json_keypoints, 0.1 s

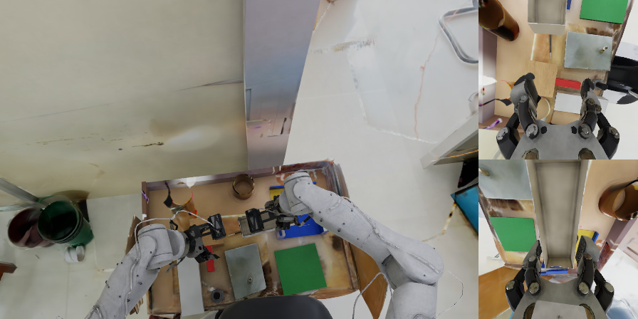R 435 -113 131, -3 21 -98, 99 17 0, 71. L 368 99 147, 12 -54 -83, -97 -24 1, 81. Camera 185 26 1280, 38 -3 -93, -8 -100 0
{"right": {"points": [439.0, -138.7, 248.1, 390.0, -120.8, 130.8, 479.5, -105.4, 131.0]}, "left": {"points": [353.6, 164.0, 246.3, 319.3, 86.7, 147.3, 417.5, 110.9, 146.0]}}

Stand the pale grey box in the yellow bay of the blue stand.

{"right": {"points": [473.8, -181.0, 249.0, 426.7, -162.2, 131.5, 515.2, -152.3, 131.4]}, "left": {"points": [366.3, 156.9, 267.3, 328.6, 112.5, 151.9, 421.9, 135.6, 152.5]}}
